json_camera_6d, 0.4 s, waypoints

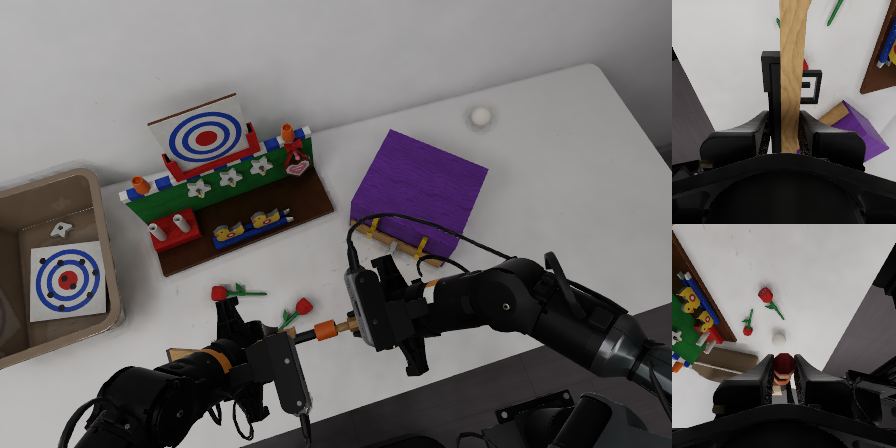R 33 130 573, -61 30 74, 30 95 -13, 19. L -87 160 578, 34 2 94, -30 -95 12, 23. Camera 767, 0 -39 -92
{"right": {"position": [0.033, 0.130, 0.573], "rotation": [0.734, -0.138, 0.665, 0.298, 0.945, -0.133], "gripper": 0.019}, "left": {"position": [-0.087, 0.160, 0.578], "rotation": [-0.892, 0.323, 0.316, -0.299, -0.946, 0.124], "gripper": 0.023}}

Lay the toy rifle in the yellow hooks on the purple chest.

{"right": {"position": [0.019, 0.132, 0.571], "rotation": [0.732, -0.142, 0.667, 0.298, 0.946, -0.125], "gripper": 0.000}, "left": {"position": [-0.087, 0.161, 0.578], "rotation": [-0.892, 0.323, 0.315, -0.298, -0.946, 0.124], "gripper": 0.000}}
